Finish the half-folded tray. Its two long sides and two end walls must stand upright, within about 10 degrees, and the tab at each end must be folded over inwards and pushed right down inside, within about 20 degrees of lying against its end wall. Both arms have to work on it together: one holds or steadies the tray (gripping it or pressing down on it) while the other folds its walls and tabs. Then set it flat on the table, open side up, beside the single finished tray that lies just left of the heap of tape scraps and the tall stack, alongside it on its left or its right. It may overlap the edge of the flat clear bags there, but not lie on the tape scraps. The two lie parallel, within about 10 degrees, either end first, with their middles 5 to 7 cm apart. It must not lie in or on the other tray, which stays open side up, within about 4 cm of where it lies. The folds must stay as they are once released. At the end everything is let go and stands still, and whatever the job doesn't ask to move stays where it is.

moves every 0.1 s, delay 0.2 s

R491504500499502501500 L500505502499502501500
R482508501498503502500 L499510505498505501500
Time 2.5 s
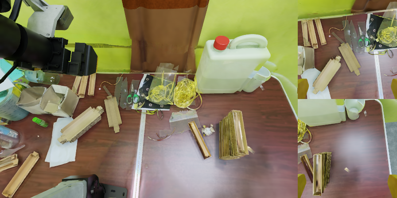C560 R584567292508588547599501483094 L450565316510587548598498482094

R468514501496507503491 L499518509496509503491
R460515501496511503491 L499522513496513503491
R448519501496516504485 L499530516494518504486
R441523501495521504489 L499535518493522504490
R436527501494524505486 L500539519493524505486
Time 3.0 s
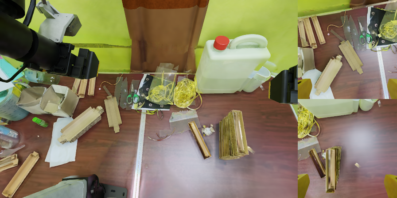C560 R568575293504592539599503483080 L449573319511591541596500472081

R436529504494527505490 L500540519493525505491
R437534506492528506486 L499539518493526505487
R435534507493528506490 L499539518493526505490
R434534507493528506485 L499540518493526505486
R432533507493527506489 L498540518493526505490
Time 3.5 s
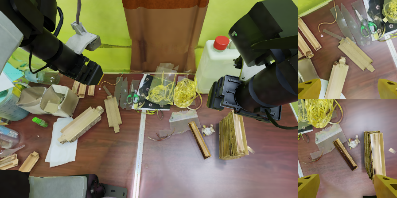C560 R534590294504597523593505463055 L448592327514596522582501443057

R430530509494526507486 L498541517493526505486
R426526511496525509490 L498541517493526505491
R423525510496524510486 L497541517493526506487
R421527508494523510490 L497541517493526506490
R421530507493522510485 L497539518494526507486
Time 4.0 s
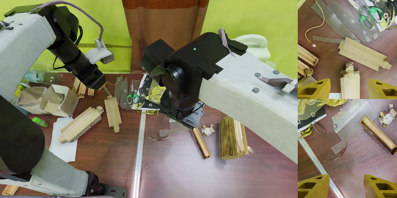C560 R508605296505599511582502443033 L447608332513599506565496424037

R421531506492522510489 L499537520495527507490
R421533506492522511486 L500529520498525506490
R421534505491521511491 L499524517499522505494
R434533503492519509493 L499515514500517504494
R446531501493516508500 L500510514501514503500
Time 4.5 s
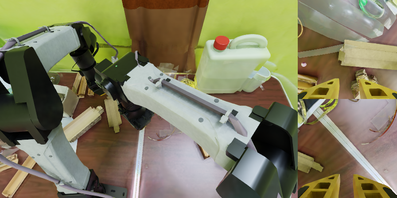C560 R477621299497600500567502426010 L446626335506599490541488410019

R461522501494513506500 L501505514502510502500
R468515502496510506500 L502502513503508501500
R476508502498507505495 L502499512503505501500
R482505501499505504495 L503498512503504500500
R487501501499504503500 L503497512503503500500
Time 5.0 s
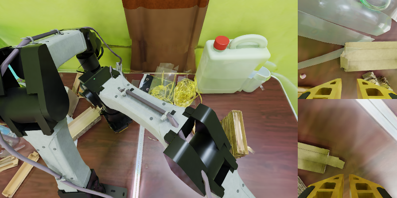C560 R463632300492599493555499417000 L445630336503599487532487406016

R489500501500502503500 L503497511503503500500
R491500501 L503497510503503500500
R493500500 L503497510503503500500
R493500500 L503498508502502500500
R493500500 L502499505
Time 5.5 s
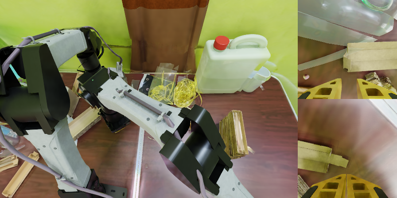C560 R462632300490599493554499416000 L446630338503599489530488405016

R494500500 L500500502
R495500500 L500500501
R497500501
hold
hold
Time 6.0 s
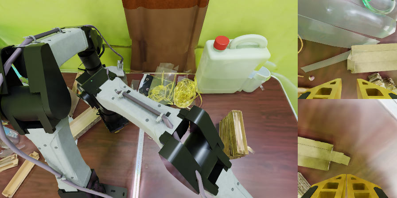C560 R460632300489599493553500415000 L446630339503599489529489405016

hold
hold
R496508498 L499504501
R491514495500501500500 L498508501
R492514494 L498508499500499500500
R497517494 L498508496
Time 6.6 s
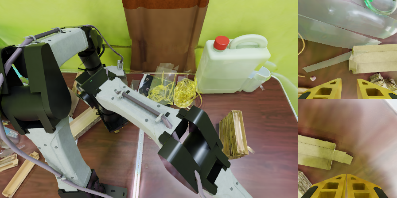C560 R458633300487599495553502415000 L446630340503600491529490405016

R502517497 L498508494
R505518498498501497500 L498509492497499500500
R509519495497501496500 L498511490496499500500
R508518496498501497500 L498512489496499500500
R508517496498500497500 L498512489496499500500
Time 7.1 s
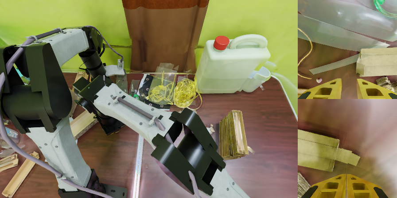C560 R456638300486599495553503415000 L446631342503600493529493405016

R508513496498500497500 L498511488496499500500
R507512497498500497500 L498511489496499500500
R508514496498500497500 L498511488496499500500
R508514496498500497500 L498511489496499500500
R509513495498500497500 L498511488495499500500
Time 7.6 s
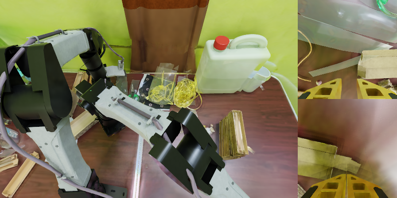C560 R455641300486599495552503415000 L446633342503600494529493405016

R508510496498500497500 L498509488495499500500
R508509496498500497500 L498508489496499500500
R508507497498500497500 L499507489496499500500
R508507496498500497500 L499507489496499500500
R507506497498500497500 L499505491497499500500
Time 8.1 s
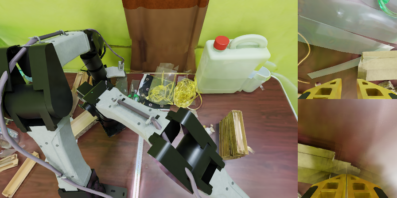C560 R456642300487599495552503415000 L446634341503600492529492405016

R505504498 L499503494
R503503499 L499501497
R503503499
R502503498
R502503498
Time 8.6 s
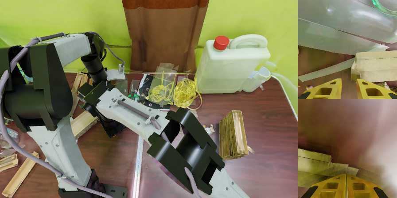C560 R457643299488599494552501415000 L446635339503599490529490405016

R502503498
R502503499
R501503499
R501503499
R501502499
R501502499
R501502500
R501502499
R501502499
L499503498
L498506497500499500500
L499507497
L499506499
L499506499
L500506499
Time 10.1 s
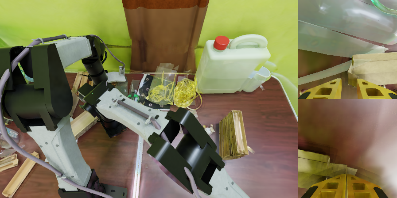C560 R457643299488599494552501415000 L446638338503599489530489405016

L500505499
L500504499
L500502499
L501500498
L501498499
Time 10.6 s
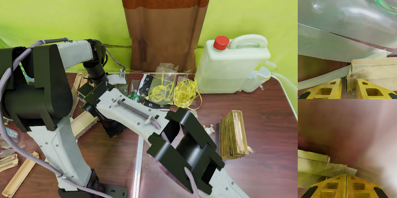C560 R457643299488599494552501415000 L446641337503599489530488405016

L501496499
L501495501
L500494502
L500493504503500500500
L500493504503500500500
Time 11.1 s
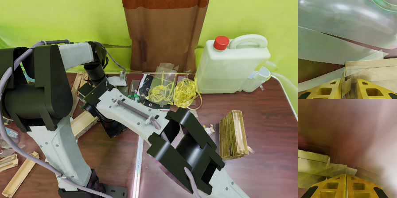C560 R457643299488599494552501415000 L446642335503599487530487406016

L500493504503500500500
L500493504503500500500
L500493503
L500494503
L500496502
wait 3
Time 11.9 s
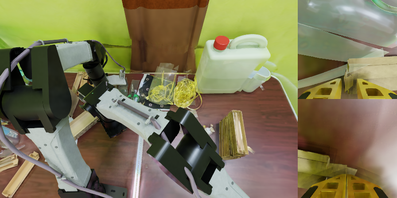C560 R457643299488599494552501415000 L446640336503599490530489405016

L500501500500500500493
L501501500500500500493
L500503500
L500505500
L500505500
L500504500500500500500
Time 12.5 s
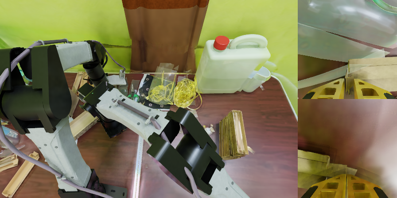C560 R457643299488599494552501415000 L446641336502599490530490405009

L500504500501500500490
L500503499501500500490
L500503498
L500503499
L501503499
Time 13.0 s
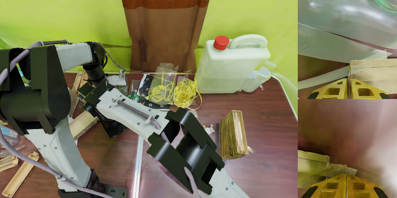C560 R457643299488599494552501415000 L446641336502600492530492405003

L501503499
L501503499
L500503499
L500503499
L500503500
R500494500 L501501499
R500488500 L501499500
R500480500 L501496500
R495473504502500503500 L500492500
R501468507504496504500 L504488497500494500498
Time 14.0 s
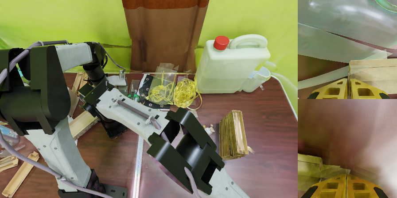C560 R459643297492599490552496415000 L446641336502600492530492405002

R507463510506493506500 L507484494500488500498
R522462510508486506500 L511483487500478500498
R538461512509481506500 L516484480500471500498
R544461517511475506500 L518490473500462499498
R544462522513471506500 L517494470501456499498
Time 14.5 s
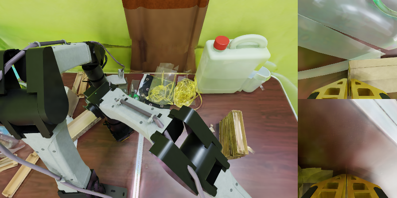C560 R469643293499599484560488421000 L447638333502600492547492412002

R535462524514466506500 L512498467501454499498
R527463524515463507500 L509499465501453499498
R515464525515462508500 L506500468500458498498
R508465523515464507500 L504501472500463498498
R500466523514470507500 L502500480501471498498
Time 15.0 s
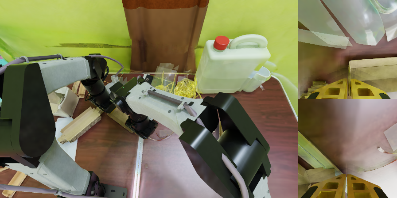C560 R488642294504599486584489447000 L450639317504600494586493449002

R496466521514476507500 L501499484500477499498
R494466521513484508500 L501498492501486499498
R493466520512490508500 L501499498501492499498
R492465519512495508500 L501498501501497499498
R492465519512497508500 L501497501
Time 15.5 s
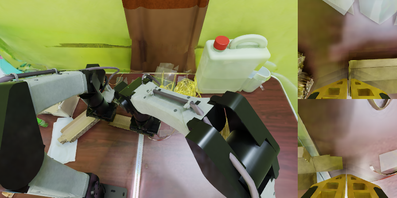C560 R490642295506599489596491472000 L451640311506600496596494474002

R492465519511498508500 L501497501
R492465519511499508500 L501497501
R492468517510500507500 L501497502
R493475513508500505500 L501497502
R494484508505500504500 L501497501
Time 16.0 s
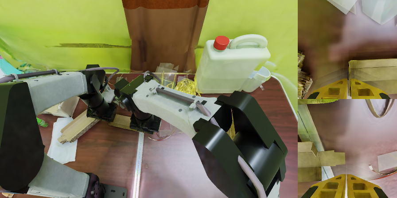C560 R490637298502600494596496474000 L451640311506600496597493475002

R495491506503500502500 L500498501
R497496503 L500498501
R498498501
hold
hold
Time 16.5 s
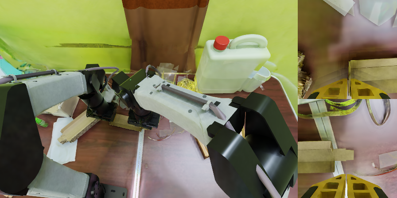C560 R488633300500600499597500474000 L451640311507600497597493475002

hold
L500499502
L500499502
L500499502
L500499502
L500499502
L500499502
L500499502
L500499502
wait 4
R502508503500499500500
R504515505500498500500
R505515504
R508521499498498498500
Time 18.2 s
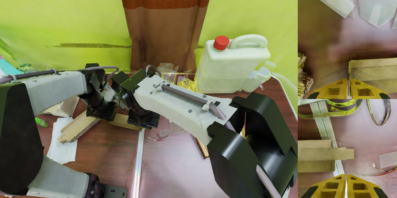C560 R487633302498600501597502474000 L451640311507600498597493475002

R510526496497498497500
R510528494496498497500
R511528493495499496500
R511528493495499496500
R510529493495499496500
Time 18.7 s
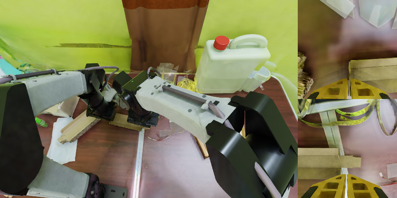C560 R487636303495600503597505475000 L451640311507600498597493475002

R511528492495499495500
R511529491494499495500
R511531491494499495500
R512531491494499495500
R512530491494499494500
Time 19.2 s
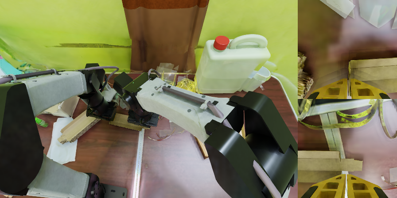C560 R486637304494600505597507475000 L451640311507600498597493475002

R512529490494499494500
R512528491494499495500
R512527491494499495500
R512526491494499495500
R510521493495499495500
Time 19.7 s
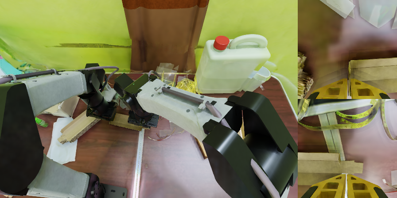C560 R487639303495600504597506475000 L451640311507600498597493475002

R505512496497499497500
R502505498
R502504498
R502504498
R502504498
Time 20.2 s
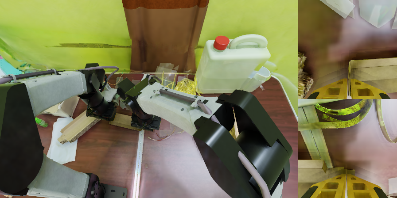C560 R489643302498600500597502476000 L451640311507600498597493475002

R502504498
R501504498
R502504498
R502503498
R501503498
R501503499 L500492500499500497498
R501503499 L500484500498500494498
R501503499 L504472499498500489498
R501503499 L506464499498500485498
R501503499 L512459499498501482498
R501503499 L516459499499501481498
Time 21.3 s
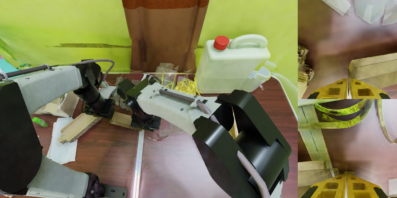C560 R489643302499600500597501477000 L452632311516598493596483478002

R501503499 L518465498499502483498
R501503499 L517470497500502485498
R501503499 L512481499501501490498
R501503499 L507490499502501494498
R501503499 L503494500502501497498
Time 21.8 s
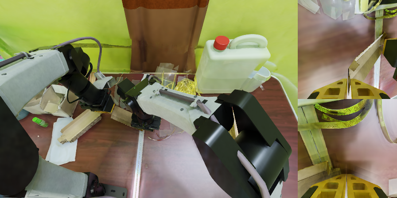C560 R489643302499600500597501477000 L458619310535593489590463479002

R501503499 L503495500501500497498
R501503499 L502495500
R501503499 L502495500
R501503499 L501496500
R501503499 L501497500
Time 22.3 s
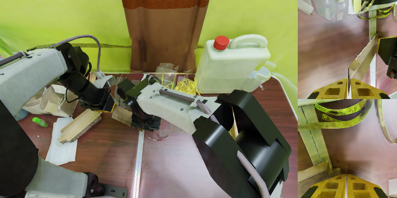C560 R489643302499600500597501477000 L458619310537592489589461478002

R501503499
R501502499
R501502499
R501503499
R501497499500501503500
R501492499501501506500
R500490498501501510515
R498489499502500513515
